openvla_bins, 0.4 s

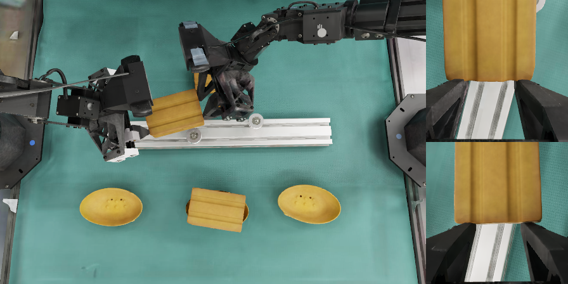R -16 -72 585, -52 47 71, -24 -88 40, 38. L -134 -40 577, 44 6 90, 25 95 -19, 38. Camera 681, -1 -20 -98

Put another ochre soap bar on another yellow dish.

108 153 123 127 131 145 145 106 152 125 128 130 142 148
